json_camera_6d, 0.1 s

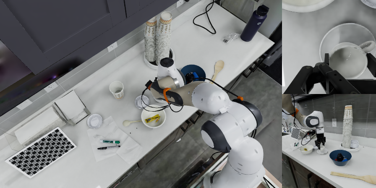R 141 -7 1311, 4 45 89, -68 -64 36, 65. Camera 1241, -5 -44 -90
{"arm": {"position": [0.141, -0.007, 1.311], "rotation": [-0.733, 0.619, -0.283, -0.679, -0.642, 0.355], "gripper": 0.065}}

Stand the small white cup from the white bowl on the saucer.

{"arm": {"position": [0.138, -0.012, 1.319], "rotation": [-0.744, 0.613, -0.267, -0.667, -0.658, 0.350], "gripper": 0.088}}
